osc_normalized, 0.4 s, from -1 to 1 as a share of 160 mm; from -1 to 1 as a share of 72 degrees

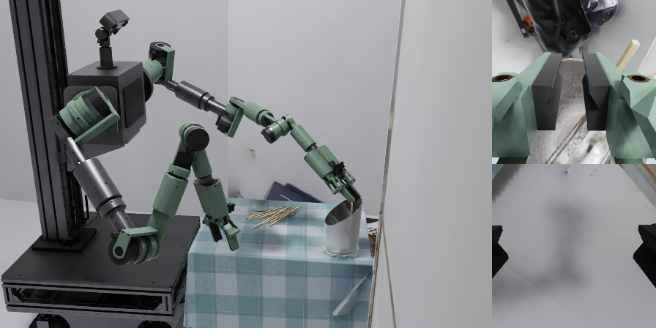R 408 -449 176, 27 1 -96, 61 -78 16, 75. L 770 -130 199, 65 -49 -59, -64 -77 -7, 14. Camera 599 -1777 901, -10 93 -34, 99 10 0

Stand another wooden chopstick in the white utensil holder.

[0.000, 0.000, 0.000, 0.000, 0.000, 0.000, -1.00, -0.333, 0.306, 0.100, -0.023, 0.048, 0.021, -0.44]
